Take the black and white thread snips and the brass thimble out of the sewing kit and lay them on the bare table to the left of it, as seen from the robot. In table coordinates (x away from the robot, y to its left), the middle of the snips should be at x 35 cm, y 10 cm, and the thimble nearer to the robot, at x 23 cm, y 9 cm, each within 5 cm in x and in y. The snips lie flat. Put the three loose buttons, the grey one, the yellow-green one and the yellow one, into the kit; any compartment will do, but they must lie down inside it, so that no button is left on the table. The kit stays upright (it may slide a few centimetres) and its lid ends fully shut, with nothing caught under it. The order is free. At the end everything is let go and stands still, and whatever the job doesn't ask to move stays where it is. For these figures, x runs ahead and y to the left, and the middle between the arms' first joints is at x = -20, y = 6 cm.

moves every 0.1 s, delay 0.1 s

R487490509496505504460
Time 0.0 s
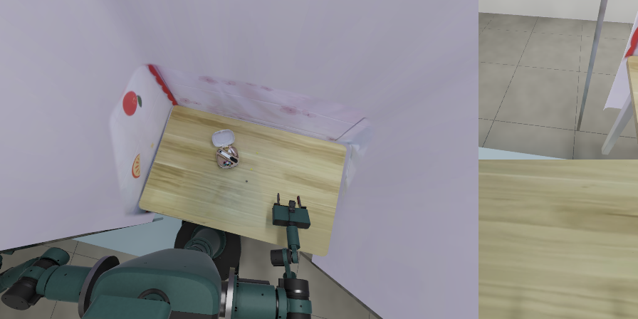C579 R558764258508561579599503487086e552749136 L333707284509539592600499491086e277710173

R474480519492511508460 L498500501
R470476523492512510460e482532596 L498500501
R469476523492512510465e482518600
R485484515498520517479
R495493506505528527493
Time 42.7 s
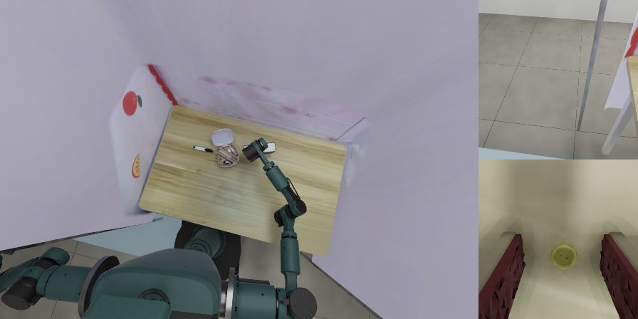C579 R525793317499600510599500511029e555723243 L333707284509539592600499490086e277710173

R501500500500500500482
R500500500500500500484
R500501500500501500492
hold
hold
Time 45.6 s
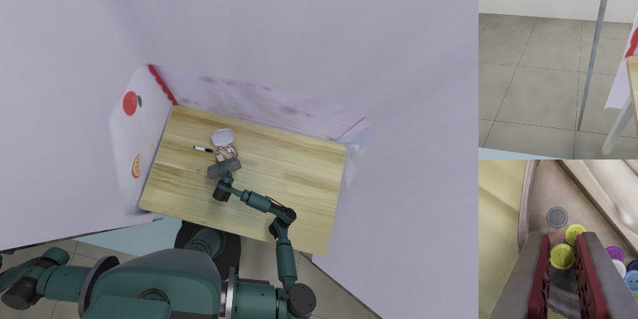C579 R478782303484590541593500536009e548735234 L333707284509539592600499490086e277710173

R501503501
R500503500
R500502500
R500502500
R500503500
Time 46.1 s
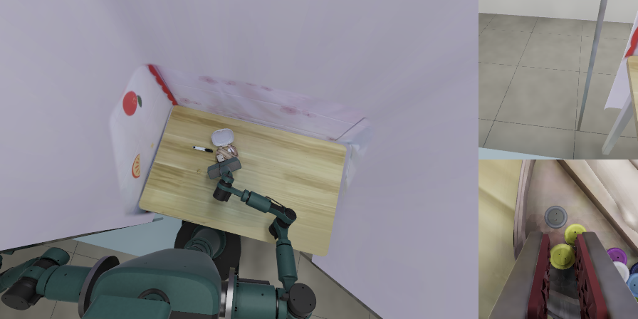C579 R478783303484590541594500535009e548736233 L333707284509539592600499490086e277710173

R500502500
R500502500
R500503500
R500503499
R500503499
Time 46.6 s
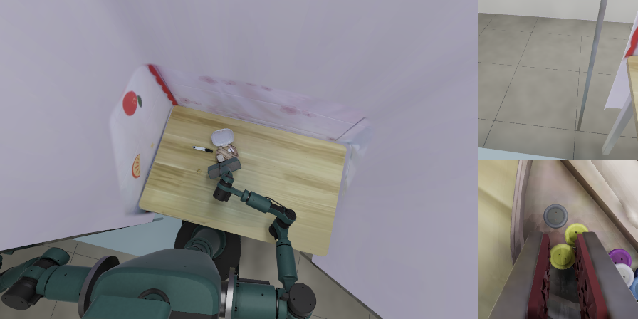C579 R478784303484590541594500535009e548736233 L333707284509539592600499490086e277710173

R500503500
hold
R500500500
hold
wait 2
R500500500500500500506
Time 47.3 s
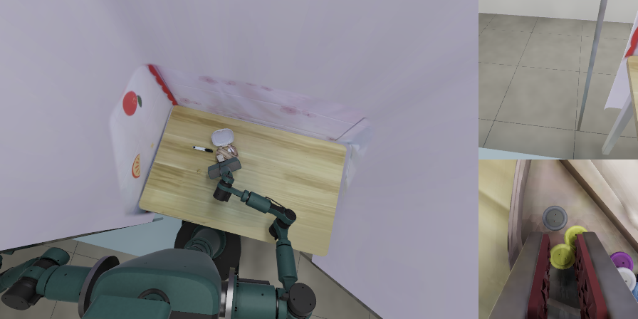C579 R478785303484590541594500535009e548736233 L333707284509539592600499490086e277710173

R500500500500500500506
hold
hold
hold
hold
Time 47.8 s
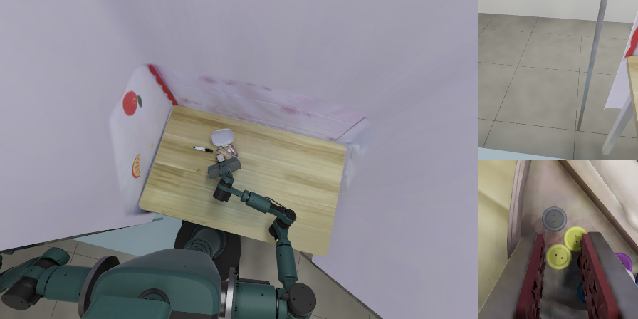C579 R478785303484590542594500535014e548736233 L333707284509539592600499490086e277710173

R500493500
R500486500
R503479516502502501500
R506474532504504501500
R506473536504504501500
R506473536504504501500
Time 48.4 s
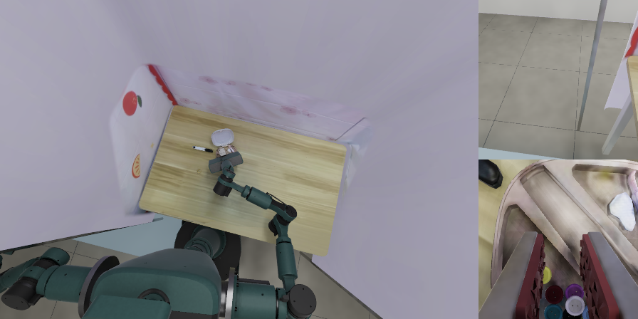C579 R481776311486588544595500531014e548731237 L333707284509539592600499490086e277710173

R507472536505504502500
R507472536505503502500
R504473536504503501500
R500473537504504501500e480483512
R496473537503503501500e473482511
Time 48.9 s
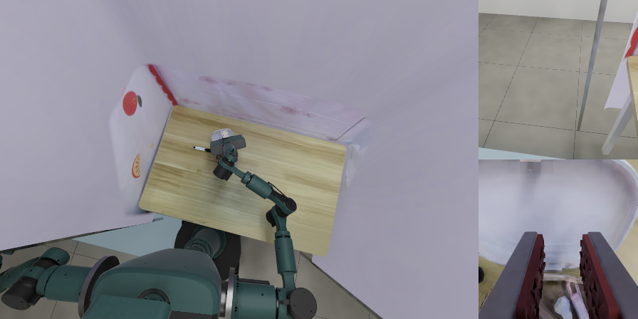C579 R484762331487584552597500524014e544722245 L333707284509539592600499490086e277710173

R493475536502503501500
R494484520
R498495504
hold
hold
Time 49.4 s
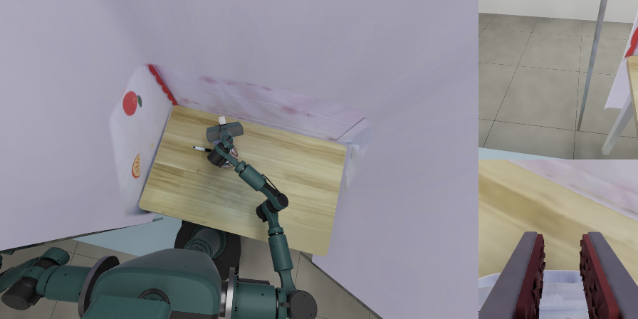C579 R481753343487582555598501521014e535714249 L333707284509539592600499490086e277710173

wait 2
R499504504
R498509508
R497510509
R498506505
R499507505e491504497
R498510507e488504496
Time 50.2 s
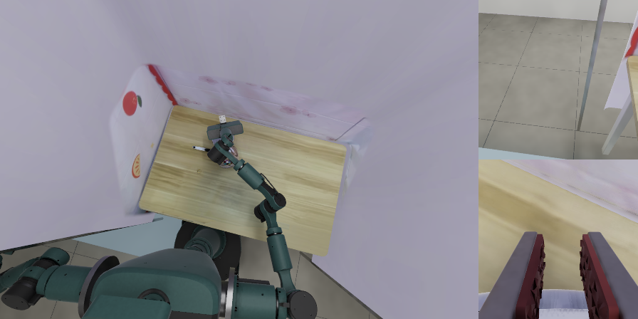C579 R481757346488583555598501521014e533714249 L333707284509539592600499490086e277710173

R497512506
R499507504
R500507503
R499511503
R499513502
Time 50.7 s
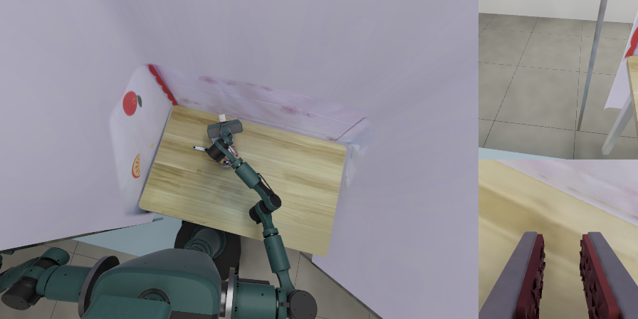C579 R481762349488582555598501521014e529714248 L333707284509539592600499490086e277710173

R499509501
R500508498
R501511495
R502505491
R503498489
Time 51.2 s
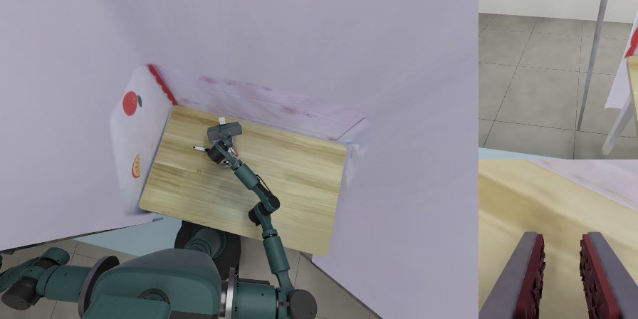C579 R480768347487583555598501522014e529717246 L333707284509539592600499490086e277710173

R503496488
R502497492
R502497492e502510494
R502495489e503512493
R503496488
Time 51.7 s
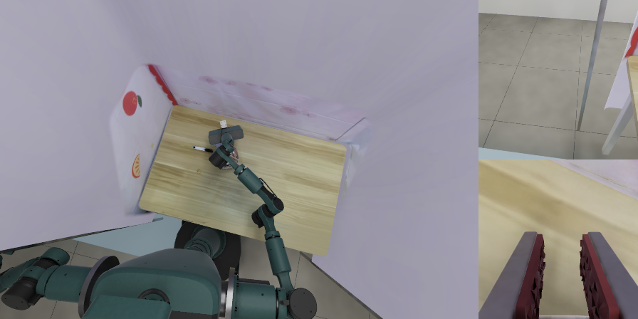C579 R482766342488582555598500521014e533722244 L333707284509539592600499490086e277710173

R503498492
R502497492
R503496489
R503496488
R501497492
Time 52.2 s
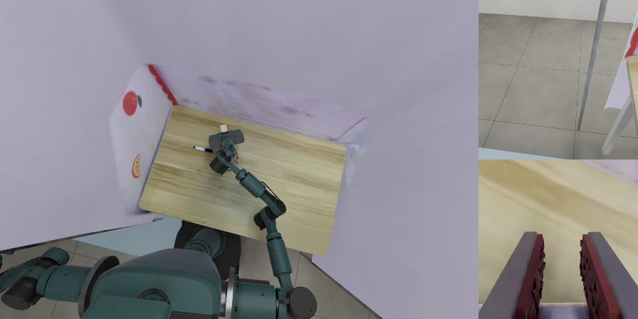C579 R482763336487582555598500522014e536726242 L333707284509539592600499490086e277710173

R502498492
R503498488
R503498487e501511491
R502498492e498509493
R502499491
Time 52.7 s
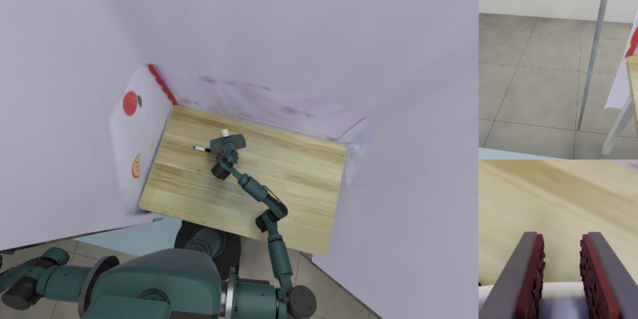C579 R484762331488582555598501521014e538730239 L333707284509539592600499490086e277710173

R503499488
R502499487
R502500492
R502501492
R503501488
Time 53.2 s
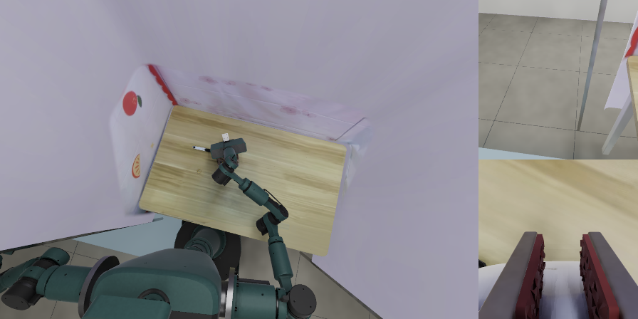C579 R485762325487582555598501522014e539733236 L333707284509539592600499490086e277710173

R503501486
R502501492
R502502492
R503503489
R503505487
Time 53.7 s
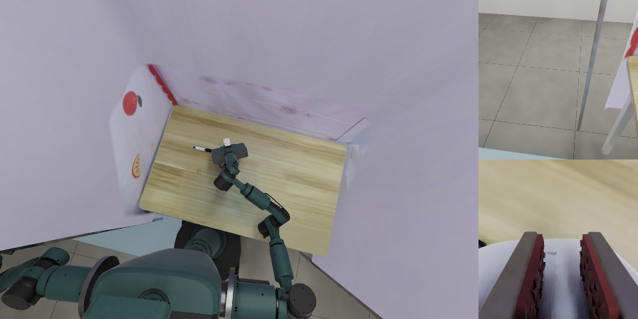C579 R486763319487582555598501522014e541737233 L333707284509539592600499490086e277710173

R502503492
R502505494
R502509492
R502511491
R501506494
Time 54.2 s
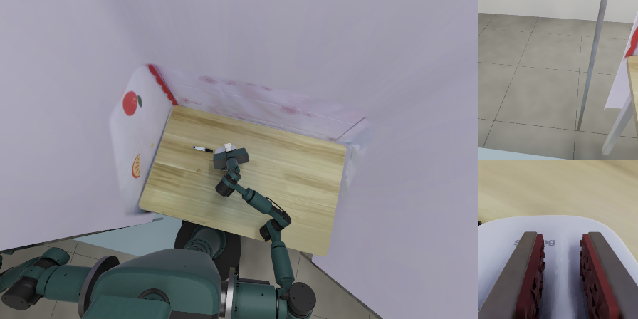C579 R487766315487583555598500522014e543740229 L333707284509539592600499490086e277710173

R501506495
R501509494
R502510493
R502508494
R501507496
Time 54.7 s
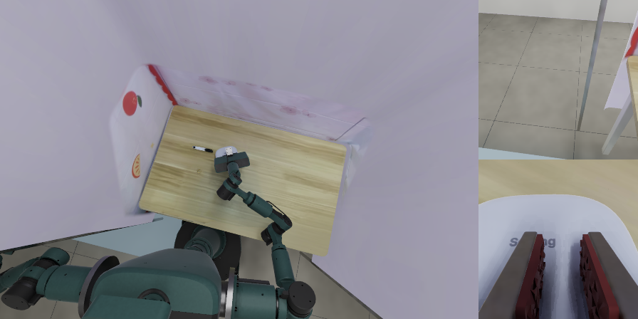C579 R488770311487583555598500522014e545743226 L333707284509539592600499490086e277710173

R500507497
R501507497
R501506497
R501506498
R500505498
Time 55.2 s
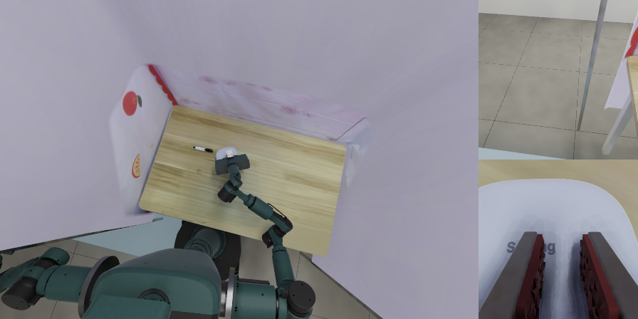C579 R489774310487583555598500522014e545744223 L333707284509539592600499490086e277710173

R500504498
R500504499
R500503500
R500503500
R500504500
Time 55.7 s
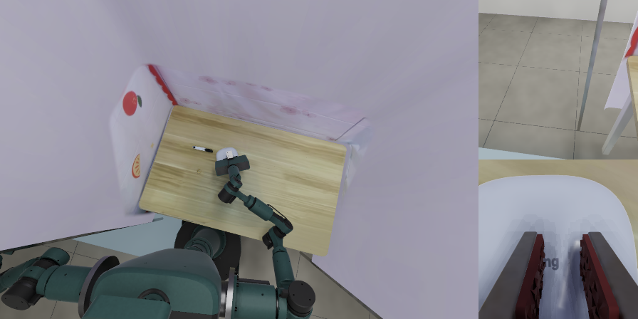C579 R488776309487583555598501522014e546745222 L333707284509539592600499490086e277710173

R500504500
R500503500
R501503500
R500503499
R500503499
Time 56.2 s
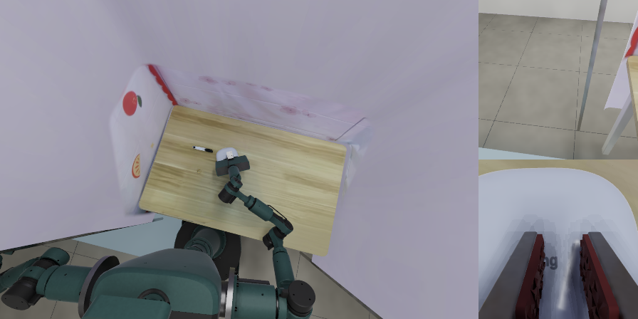C579 R489778309487583555598501522014e546746221 L333707284509539592600499490086e277710173

R500503500
R500503500
R500503500
R500503500
hold
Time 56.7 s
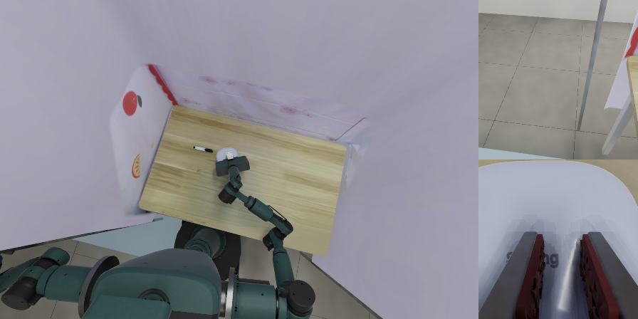C579 R488779309487582555598500522014e546746221 L333707284509539592600499490086e277710173

hold
hold
hold
R502490497500500500540
R504478495500500500540
R512470483500500500540
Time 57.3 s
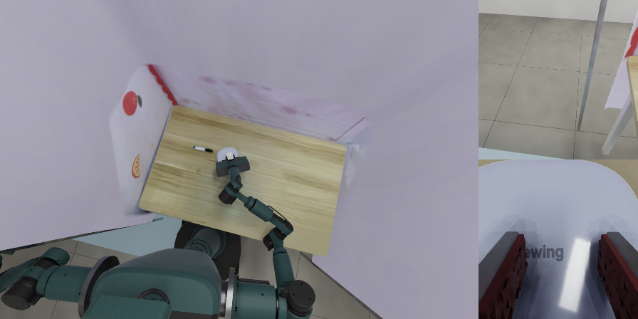C579 R489777308487583555598500522038e547746220 L333707284509539592600499490086e277710173

R519464473501500500538
R523463467501499500520
R525464464500499500505
R514480480
R503495496
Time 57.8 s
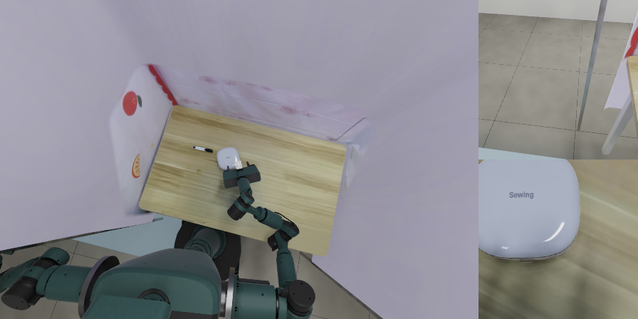C579 R499759293487582555598501522085e552747219 L333707284509539592600499490086e277710173

hold
hold
hold
hold
hold
